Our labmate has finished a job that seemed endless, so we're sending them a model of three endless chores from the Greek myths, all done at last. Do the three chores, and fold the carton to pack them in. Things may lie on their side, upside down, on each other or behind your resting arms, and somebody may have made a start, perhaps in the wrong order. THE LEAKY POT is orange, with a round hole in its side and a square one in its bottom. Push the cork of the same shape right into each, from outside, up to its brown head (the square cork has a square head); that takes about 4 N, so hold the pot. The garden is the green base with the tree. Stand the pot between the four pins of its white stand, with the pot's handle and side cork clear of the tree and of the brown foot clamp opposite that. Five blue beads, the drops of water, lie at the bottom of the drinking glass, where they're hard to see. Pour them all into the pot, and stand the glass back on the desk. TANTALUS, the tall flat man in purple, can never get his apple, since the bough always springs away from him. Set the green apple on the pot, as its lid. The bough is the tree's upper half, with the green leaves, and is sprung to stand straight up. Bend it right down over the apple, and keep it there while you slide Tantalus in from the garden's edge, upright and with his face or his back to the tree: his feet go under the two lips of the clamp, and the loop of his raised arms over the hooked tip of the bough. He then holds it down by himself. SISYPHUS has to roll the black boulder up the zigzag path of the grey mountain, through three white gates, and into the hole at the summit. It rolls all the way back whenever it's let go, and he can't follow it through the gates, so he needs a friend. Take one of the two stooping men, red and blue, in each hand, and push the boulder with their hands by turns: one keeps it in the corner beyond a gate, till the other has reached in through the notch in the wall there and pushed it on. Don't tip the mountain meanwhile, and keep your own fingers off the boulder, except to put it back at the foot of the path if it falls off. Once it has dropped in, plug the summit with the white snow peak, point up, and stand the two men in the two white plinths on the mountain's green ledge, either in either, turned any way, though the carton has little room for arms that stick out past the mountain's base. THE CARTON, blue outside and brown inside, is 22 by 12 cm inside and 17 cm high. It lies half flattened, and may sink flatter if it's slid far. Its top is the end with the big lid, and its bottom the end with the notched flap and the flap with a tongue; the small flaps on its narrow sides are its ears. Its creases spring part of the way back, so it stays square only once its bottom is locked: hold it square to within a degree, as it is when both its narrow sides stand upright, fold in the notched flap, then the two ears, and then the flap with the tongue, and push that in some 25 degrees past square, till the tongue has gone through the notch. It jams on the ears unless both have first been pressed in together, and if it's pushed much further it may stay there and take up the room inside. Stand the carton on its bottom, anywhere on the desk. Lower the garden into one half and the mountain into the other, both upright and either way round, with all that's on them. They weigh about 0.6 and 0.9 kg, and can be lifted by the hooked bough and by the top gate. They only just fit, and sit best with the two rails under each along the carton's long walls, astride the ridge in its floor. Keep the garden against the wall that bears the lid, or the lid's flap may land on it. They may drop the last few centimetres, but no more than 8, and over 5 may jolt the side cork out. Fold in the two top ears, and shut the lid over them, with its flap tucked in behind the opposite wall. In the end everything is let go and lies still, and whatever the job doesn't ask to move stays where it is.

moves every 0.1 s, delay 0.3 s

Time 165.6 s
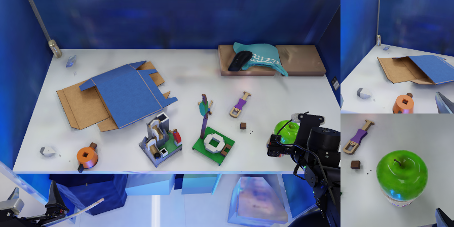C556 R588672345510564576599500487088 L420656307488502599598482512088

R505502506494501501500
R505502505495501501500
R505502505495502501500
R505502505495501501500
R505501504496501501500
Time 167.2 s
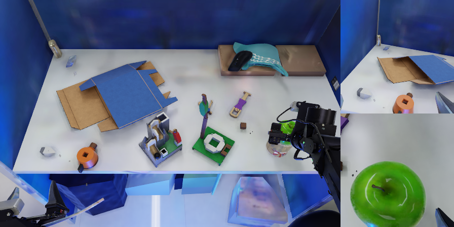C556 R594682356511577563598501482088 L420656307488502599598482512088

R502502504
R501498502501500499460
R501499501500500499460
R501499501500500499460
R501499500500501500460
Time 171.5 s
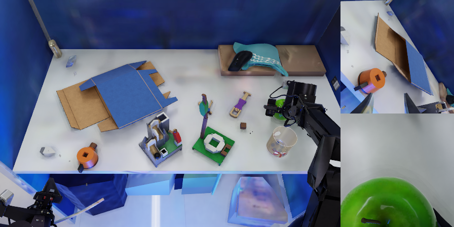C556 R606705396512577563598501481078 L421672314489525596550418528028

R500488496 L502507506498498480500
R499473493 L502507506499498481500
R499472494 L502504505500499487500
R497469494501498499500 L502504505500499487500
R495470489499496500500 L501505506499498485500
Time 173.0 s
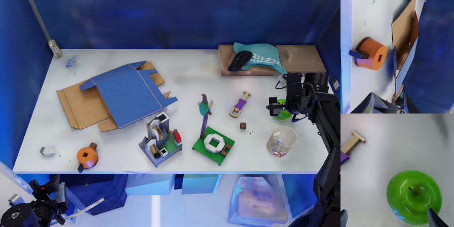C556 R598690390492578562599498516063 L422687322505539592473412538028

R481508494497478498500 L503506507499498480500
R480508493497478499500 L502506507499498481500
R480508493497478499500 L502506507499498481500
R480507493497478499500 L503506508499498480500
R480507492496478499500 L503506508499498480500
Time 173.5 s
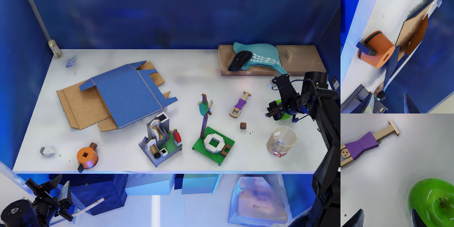C556 R591692388476581554589495546042 L423692325513540591446426540028

R479508491496478499500 L502506507499498480500
R479508491496478499500 L502505507499498480500
R479508491496478500500 L503505507499498480500
R479508491496477500500 L503505507499498480500
R480508490496478500500 L502505507499498480500
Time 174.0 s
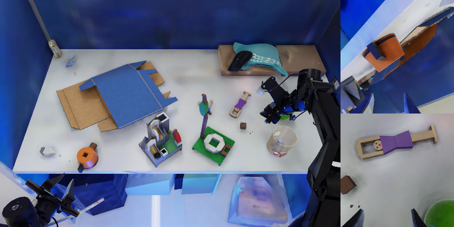C556 R583694386464584541569495572042 L423698328521538590424448540028

R480507489496478500500 L502505507499498480500
R481506490496479500500 L502504507500499482500
R483506490496482501500 L502502506500499485500
R485506490497485501500 L502501505501499487500
R490504492497491501500 L501499503501500492500
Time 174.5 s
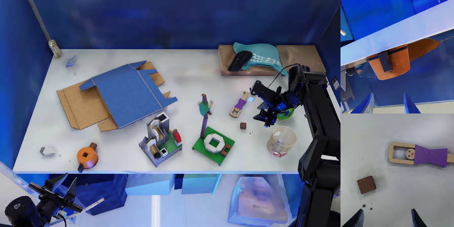C556 R576696384456586524542496591042 L424703331528534590411475537028

R491503494498492501500 L501498502501500493500
R490503494497491501500 L502501502500500492500
R489505493497490501500 L502503502499499490500
R489505491496490501500 L501502503500499490500
R492504493497492501500 L501500502500500493500
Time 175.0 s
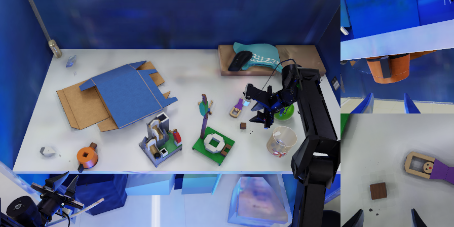C556 R572697383454587515525497597042 L424705333531530590407490536028

R495503493497496501500 L501498501501501496500
R496503494497498501500 L501498499
R498502496 L501498499
R498502496 L502499499
R498503495 L502499499
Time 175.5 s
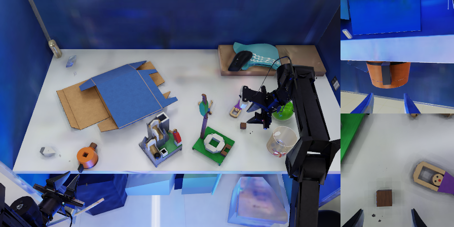C556 R569698381453588509515498599042 L424706334533527590406499534028

R498503495 L502499499
R498503496
R498502496
R498502496
R498502496
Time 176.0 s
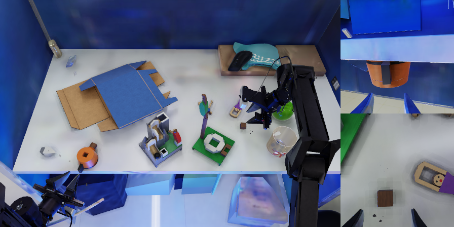C556 R569698381452588508514499599042 L424706334533527591406499534028

R498501497
R498501497
R498500497
R498500497
R498501497
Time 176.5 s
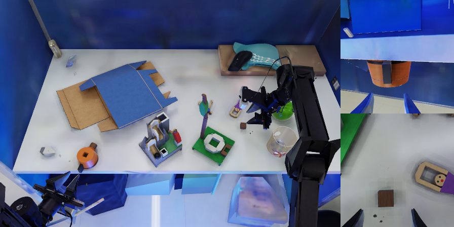C556 R569698381452588507514499599042 L424706334533526590406500535028

R498501496
R498501496
R498501496
R498502496
R498501496
R498501497
R498500497
R498500498
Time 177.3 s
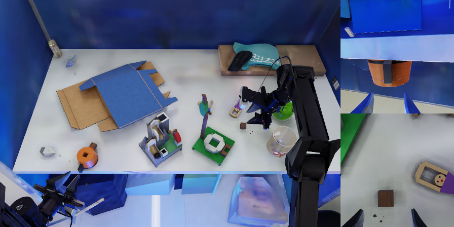C556 R569698381452588507514499599042 L424706333534526590406500535028

R498500498
R498501497
R498502497
R498501498
R499500498
R498501497
R498502497
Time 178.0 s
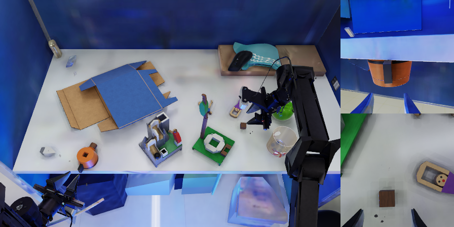C556 R569698381452588507514500599042 L424706333534526590406500535028

R498501497
R499501498
R499500498
R499500498
R499501498
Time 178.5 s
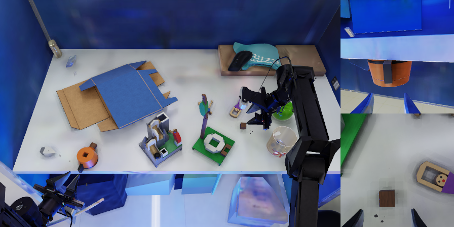C556 R569698381452588507514500599042 L424706333534526590406500535028

R498500498
R496510497 L502505505499499500500
R494519497498500501500 L505509511
R494521499 L505510513
R495518500 L503508513499498501500
R497515500 L502505512
R498512500 L502506511
R498506500 L500506506498498500472
L498504502498498500472
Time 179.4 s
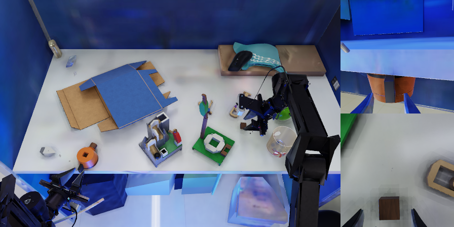C556 R568707379452588505514502599042 L427709338534527590406500535028

R499498500 L498503500499499500485
R499498499 L498503500499499500492
R499498498 L499503500499499500492
R499497498 L499503500499499500492
R499498499500500502460 L499503500
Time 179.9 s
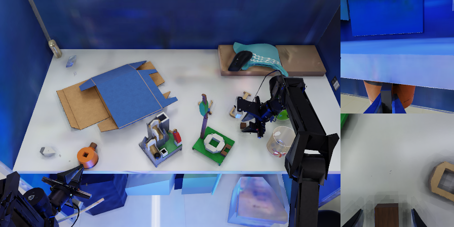C556 R567710380452588506514501599042 L428709341533527590406500535009

R499498499500500502460 L499503500
R498498499499501501472 L498503500
R498498499499500501481 L498503500
R498498499500500501481 L498503500
R498499497499500501481 L498503500
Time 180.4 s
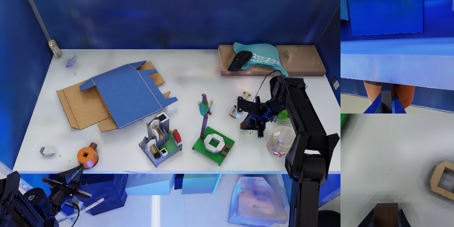C556 R568710380452588506514501599019 L428709341533527590406500535009

R498493497 L498503500
R498485498 L498503500
R498483498 L498503500
R498489497 L498503499
R498492497 L498502499
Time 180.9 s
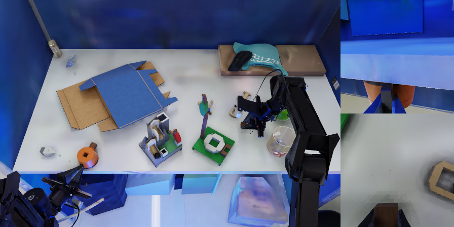C556 R568709380452588506514501599019 L428709341533527590406500535009

R498491497 L499502499
R498490498 L500503499
R498490497 L499502499
R498491497 L499502499
R498494497 L500503499
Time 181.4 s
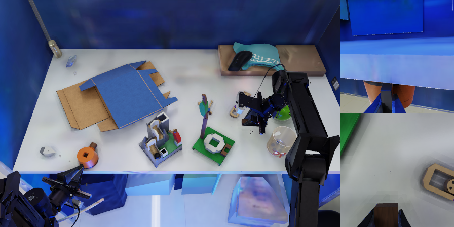C556 R568705380452588506514501599019 L428709341533527590406500535009

R498497497 L500503499
R498500497 L499502499
R498502497 L499502499
R498502497 L500502499
R499502497 L500502499
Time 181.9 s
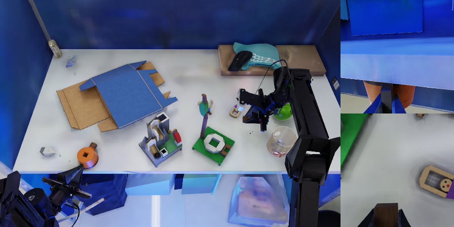C556 R567700380452588507514500599019 L428709341533527591406500534009

R499502498 L499502499
R499501498 L499503499
R498501498 L500503499
R498502497 L500502499
R498502497 L500502499
R499502498 L500503499
R499501498 L499503499
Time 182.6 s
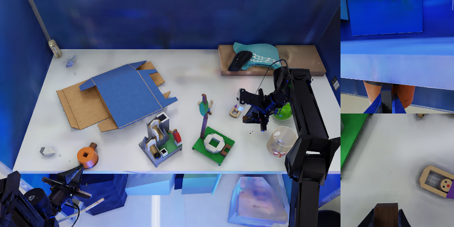C556 R567700380452588507514500599019 L428709341533527591406500534009

R498501498 L499502499
R499501498 L500502499
R499501498 L500502499
R499502497 L500503499
R498502497 L500502499
R499502497 L499502499
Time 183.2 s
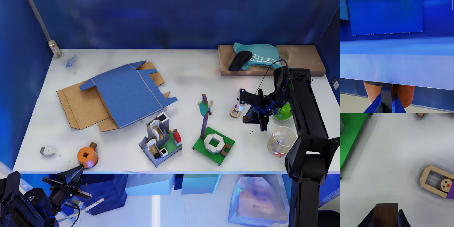C556 R567700380452588507514500599019 L428709341533527591406500534009

R499501498 L499503499
R499501498 L500503499
R499501498 L500502499
R499501498 L499502500
R499501498 L499502499
R499501498 L499503499
R499500498 L500503499
R499500499 L500502499
R499500499 L500502499
R499501498 L500502499
R498502497 L500503499
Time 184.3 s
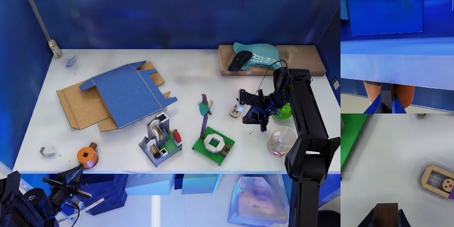C556 R567701380452588506514501599019 L428709341533527591406500534009

R498502497 L499503499
R499502498 L499502499
R499502498 L500502499
R494496485499501501490 L502500499
R489490472499502501490 L504498499499501500492
R486481469501503501490 L506496499500502500492
R486480472502504501490 L509495499501503500492
R486484470501504501490 L511494499501504500492
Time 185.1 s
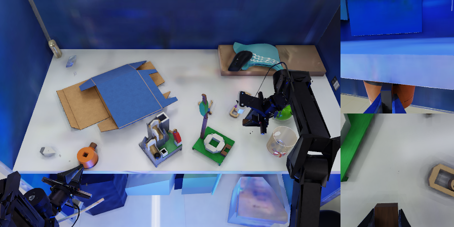C556 R567701376452588505515503599020 L428709341532527591406500534009

R487485469501503500490 L511493499502504500492
R484484470501503500490 L513493500502504500492
R483485471500504500490 L514493500502504500492
R483486471500504501490 L514494500502504500492
R476488475500505501490 L514495500502504500492
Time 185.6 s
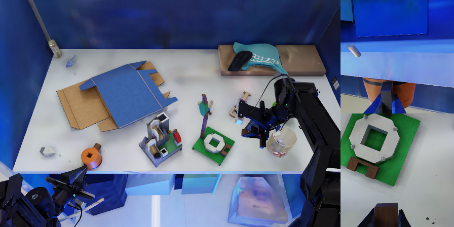C556 R561692360453588509520501598020 L432709340536529589407501537009

R470489480500505501490 L514495500503504500492
R468491483499505501490 L513494500503503500492
R467493489499505501490 L513494500503503500492
R464496494499506500490 L514494500503504499492
R464497497499506500490 L514494501503504499492
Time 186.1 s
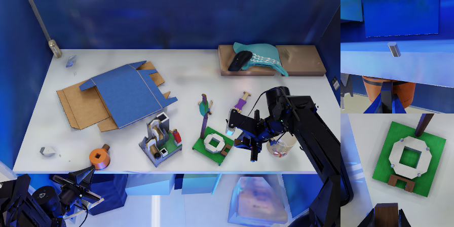C556 R551686348453587513525500597020 L438709339540529587409501542009

R463498497499506501490 L514493501503504500492
R463498498499506501490 L514493500503504500492
R463498499500506501490 L514494500502504500492
R462497500500506501490 L514494501502504500492
R462496501500506501490 L514494501503504500492
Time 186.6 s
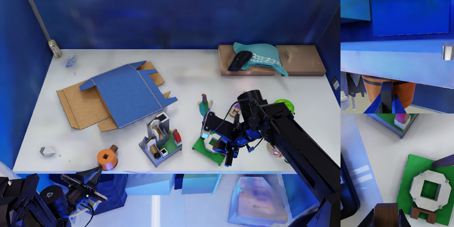C556 R534683344454588515531500595020 L444709339545529585412501547009

R463497501500506501490 L514494500503503499492
R463499501499506500490 L511495500503503499492
R463498501499506500490 L509496501503502499492
R463498501500505501490 L508496501502502500492
R463499501500505501490 L506498501
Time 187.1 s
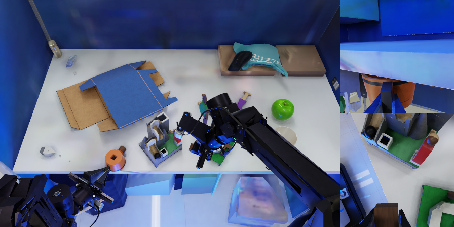C556 R515682342455587518538500593020 L451709338549529582414501551009

R462498501500506501490 L504500501
R462498501500506500490 L503501500502502499492
R462498502500506500490 L502501500
R463500501500505500490 L502500499
R464501500499505500490 L502500498
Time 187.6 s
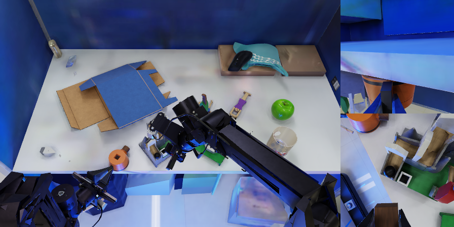C556 R499681341456587521543500590020 L453709339550528582415500552009

R464505503499505500490 L502500498
R464509506499505500490 L502500498
R466510507499504500490 L502500498
R467512508500504500490 L502500498
R467514510500503500490 L502500498
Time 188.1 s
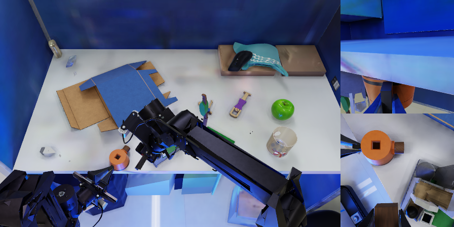C556 R479681342457587524549500587020 L453709339551526582415500553009

R470515510500503500490 L502500498
R481510506 L502500498
R488511505 L502500498
R489513505 L502500498
R489516504500502499490 L502500498
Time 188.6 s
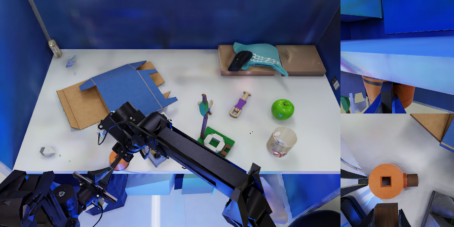C556 R463687345457587525552501585020 L453709339551526582415500553009

R490513503 L502500499
R494509503
R497509503
R498509503
R499509502
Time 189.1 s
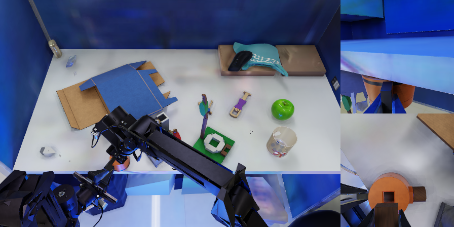C556 R459692346459587525554501584020 L453709339552526581416500554009

R499509502
R499509502
R499505502
R499501502
R499499502
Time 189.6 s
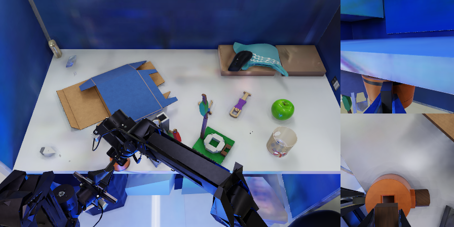C556 R458697346459588525554501584020 L454709339552526581416500554009

R499499502
R499499502
R499499502
R499499502
R499499502
R499499502
R499498502
R499499502
R499499502
R499499502
R499499502
R499499502
R499499501
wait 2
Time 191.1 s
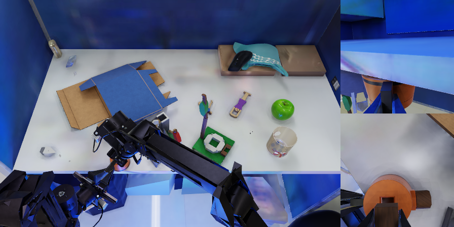C556 R458698346459587526554501584020 L454709339552526581416500554009

hold
R499502500
R498504499501500500490
R498506498
R497506498502500500490
R498502500
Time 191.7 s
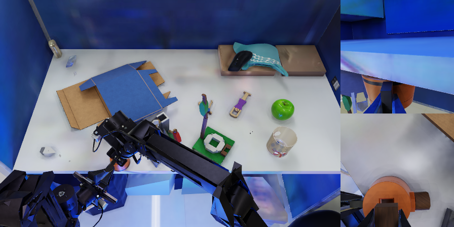C556 R458698347459587527554500584020 L454709339552526581416500554009

hold
R499495501
R500496500
R500496500
R500496500
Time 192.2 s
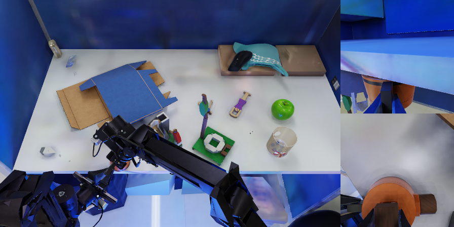C556 R457701346459587528554499584020 L454709339552526581416500554009

R500497500
R500496500
R500496500
R500497500
R500497500
R500497500
R500497500
R500497500
R500497500
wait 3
R500502500
R500505500
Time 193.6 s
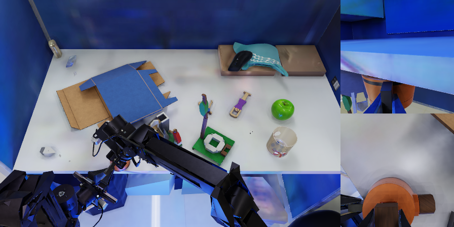C556 R457700346459587528554499584020 L454709339552526581416500554009

R501508499499499499490
R502510498498499498490
R503514497498499497490
R505518496497500496490
R506521495496500495490
R508524494495500494490
R510527492495499493490
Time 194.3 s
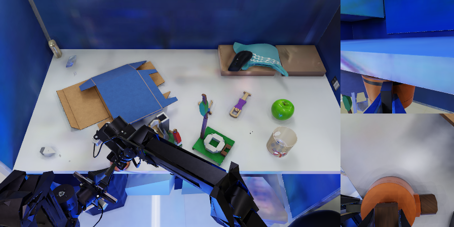C556 R457701346459587528554499584020 L454709339552526581416500554009

R511530491494499493490
R511530491494500493490
R511529491494500493490
R511529491494500493490
R511529491494499493490
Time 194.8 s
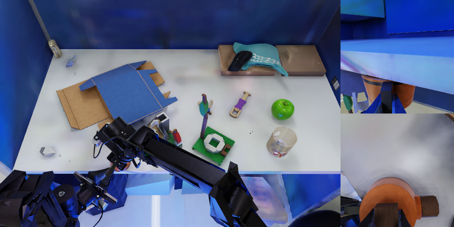C556 R457702346459587528554499584020 L454709339553526581416500554009

R509522493495499494490
R506516495497500496490
R504511497498500498490
R501505499499500499490
R501506499
R502507499
R502507499
R502507499
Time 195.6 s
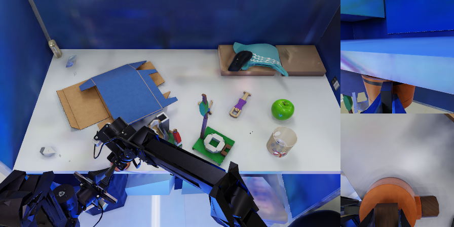C556 R457702346459587528554499584020 L454709339553526581416500554009

R502507499
R502507498
R502506499
R502506499
R502506499
R502506499
R502506498
R502506499
R502506499
R501506499
R501506499
R502506499
R502506498
R502506498
R502506499
R502506498
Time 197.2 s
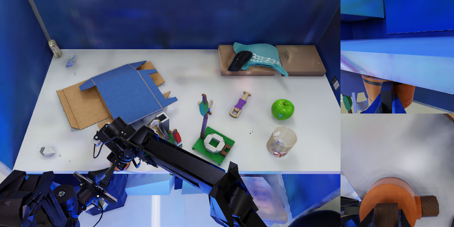C556 R457702346459587528554499584020 L454709339552526581416500554009

R502506498
R502506498
R501504499499500499514
R501503499499500499508
R501501499500500500506
R500499498
R499489499
R498480500
R497482500500500500481
R498491499500500501481
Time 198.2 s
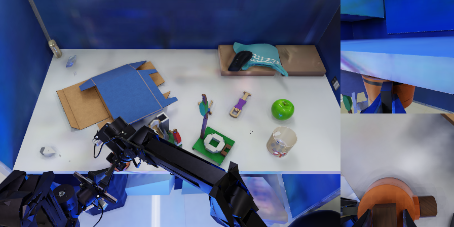C556 R458702347460587528555498584028 L454709339552526581416500554009

R500500498499500500490
hold
R498501500
R498503500
R500508499500500500500
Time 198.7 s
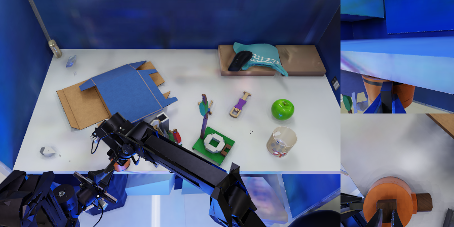C556 R457698347460588528555498584009 L454709339552526581416500554009

R503512497498500498500
R504516495497500496500
R507521493496500495500
R509526492495500494500
R511531490494500493500
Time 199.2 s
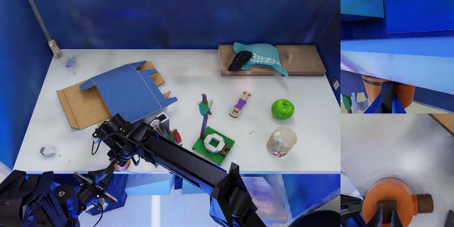C556 R457699347460587528555498584008 L454709339552526581416500554009

R510530490493500493500
R510529490493500492500
R510529490493500493500
R510529490494500493500
R507519493496500495500
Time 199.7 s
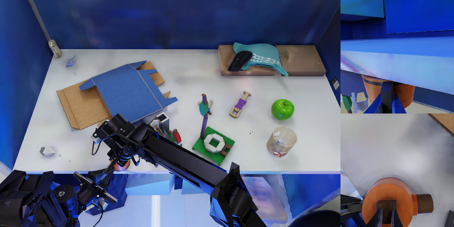C556 R457699347460587528555498584008 L454709339552526581416500554009

R503509496497500497500
R501500498499500499500
R498490500500500501500
R498478499
R498466500
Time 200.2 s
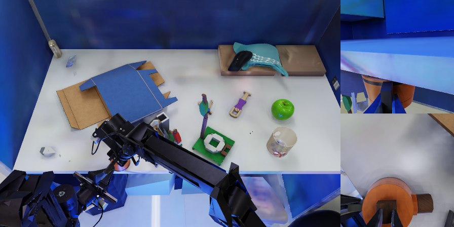C556 R457699347460587528555498584008 L454709339552526581416500554009

R499474499
R500491497
R500500497
R498498499
R498497499
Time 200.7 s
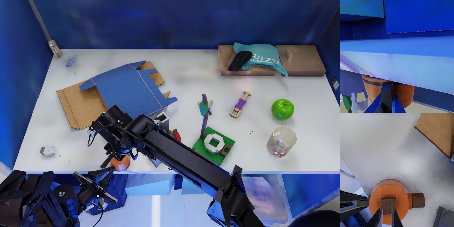C556 R457691347460587528555498584008 L454709339552526581416500554009

R498497499
R498496500
R498496500
R498496500
R498496500
R498496500
R498496500
R498496500
R498496500
R498496500
R499496500
R499497500
R499497500
R499497500
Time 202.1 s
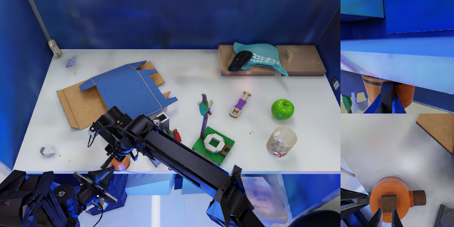C556 R457692347460588527555499584008 L454709339552526581416500554009

R499497500
R499497500
R499497500
R499497500
R499497500
R499497500
R508486496
R517474493
R518469493
R525477493502503501540 L500486496502501503492
R533489492502506499540 L500471492505503507492
R530490496504507500540 L500467494507503507492
R530491499506509502540 L502468495508504508492
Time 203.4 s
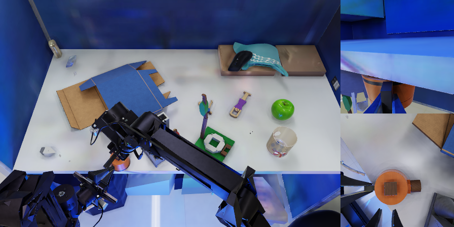C556 R461683344459587528555499584008 L454709339552526581416500554009

R534497498507510503534 L503469495509506510492
R531499498506510503518 L503471497510506510492
R531498500507510503505 L506476498510506510492
R534500499508511503500 L507477500511507510492
R533500500507510502500 L506477502511506509492
